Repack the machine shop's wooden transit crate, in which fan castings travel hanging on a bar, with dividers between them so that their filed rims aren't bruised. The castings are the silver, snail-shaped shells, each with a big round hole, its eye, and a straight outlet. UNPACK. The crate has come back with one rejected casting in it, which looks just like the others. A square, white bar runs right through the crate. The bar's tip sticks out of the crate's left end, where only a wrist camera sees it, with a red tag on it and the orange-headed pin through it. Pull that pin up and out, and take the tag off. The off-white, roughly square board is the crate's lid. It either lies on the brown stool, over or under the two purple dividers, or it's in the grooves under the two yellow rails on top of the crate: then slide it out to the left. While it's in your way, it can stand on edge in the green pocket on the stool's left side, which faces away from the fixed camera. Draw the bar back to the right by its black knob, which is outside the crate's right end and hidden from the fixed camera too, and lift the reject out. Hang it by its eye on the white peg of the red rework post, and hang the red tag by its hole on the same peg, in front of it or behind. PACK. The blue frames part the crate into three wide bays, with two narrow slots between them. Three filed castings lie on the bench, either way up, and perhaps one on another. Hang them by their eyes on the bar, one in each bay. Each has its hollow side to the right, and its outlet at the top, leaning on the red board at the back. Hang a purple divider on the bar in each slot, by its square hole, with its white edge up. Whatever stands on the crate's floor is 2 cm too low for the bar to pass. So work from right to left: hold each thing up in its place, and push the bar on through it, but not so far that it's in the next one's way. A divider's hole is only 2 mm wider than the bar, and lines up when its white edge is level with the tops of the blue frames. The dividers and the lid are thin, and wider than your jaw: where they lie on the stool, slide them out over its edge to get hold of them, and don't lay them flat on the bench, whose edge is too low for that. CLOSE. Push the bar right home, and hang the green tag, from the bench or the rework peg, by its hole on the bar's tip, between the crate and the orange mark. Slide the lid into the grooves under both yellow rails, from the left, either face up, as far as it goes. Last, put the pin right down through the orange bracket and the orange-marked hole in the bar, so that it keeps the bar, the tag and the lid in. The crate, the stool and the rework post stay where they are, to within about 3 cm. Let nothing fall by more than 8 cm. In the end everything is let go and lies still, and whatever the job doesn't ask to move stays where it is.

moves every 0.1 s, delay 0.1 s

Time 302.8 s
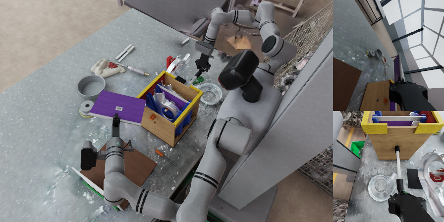C556 R552742477485597479419500559005e617661490 L454685371485537592525412539004e516657277

L509485529487507500497
L509485526489507501497
L512486524489506501497
L517487525487506500497
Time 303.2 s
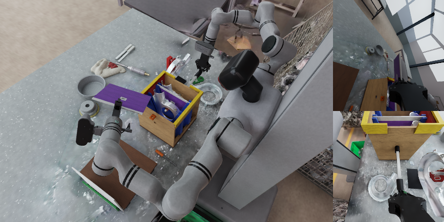C556 R552742477485597479419500559005e617661490 L458681381493552585527419552004e508645283

L517485524489507501497
L519486522489506502497e486479521
L522487522488506502497
L523486521489507503497
